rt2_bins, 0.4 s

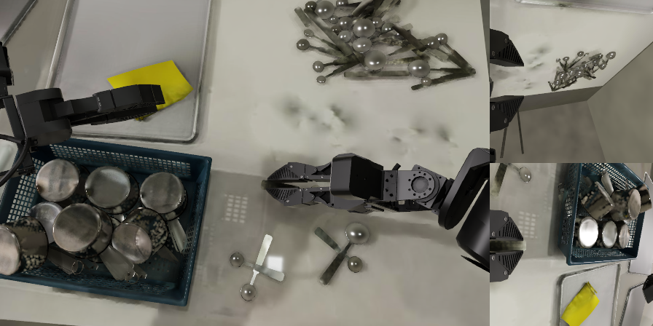R 359 0 84, 12 74 -66, 99 -3 14, 13. L 435 198 217, 44 -82 -36, -10 -44 89, 39. Camera 154 39 782, 33 3 -95, 8 -100 0

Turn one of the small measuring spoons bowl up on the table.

0 134 117 159 158 108 145 255 133 90 126 104 158 136 166
